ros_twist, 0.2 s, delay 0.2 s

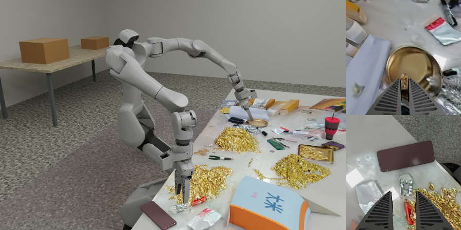R 211 -539 73, 0 0 -100, -68 73 0, 60. L 370 579 35, 36 22 -91, 27 -95 -12, 17. Base. Camera 555 -1638 849, -31 89 -34, 94 33 0

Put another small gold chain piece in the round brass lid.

right_twist: {linear: {x: 0.000, y: 0.000, z: 0.000}, angular: {x: 0.00, y: 0.00, z: 0.00}}
right_gripper: {position: 0.061}
left_twist: {linear: {x: -0.015, y: 0.007, z: -0.012}, angular: {x: -0.01, y: 0.02, z: 0.01}}
left_gripper: {position: 0.032}
cmd_vel: {linear: {x: 0.000, y: 0.000}, angular: {z: 0.00}}
